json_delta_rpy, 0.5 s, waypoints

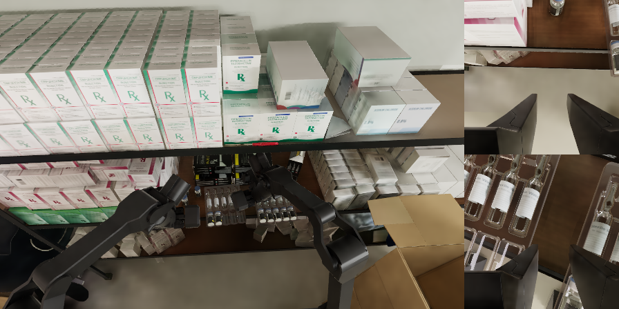R 407 -133 76, 27 23 -93, 36 -92 -13, 23. L 301 133 158, 36 2 -93, 3 -100 -1, 23. Camera -44 -36 853, 66 -4 -75, -6 -100 0

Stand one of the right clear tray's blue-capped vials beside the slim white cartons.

{"right": {"position": {"x": -15.7, "y": -126.2, "z": -9.9}, "rotation": {"roll": -20.8, "pitch": 23.8, "yaw": -20.0}, "grip": 0.28}, "left": {"position": {"x": 53.8, "y": -90.6, "z": -71.5}, "rotation": {"roll": -0.3, "pitch": 17.7, "yaw": 2.2}, "grip": 0.27}}
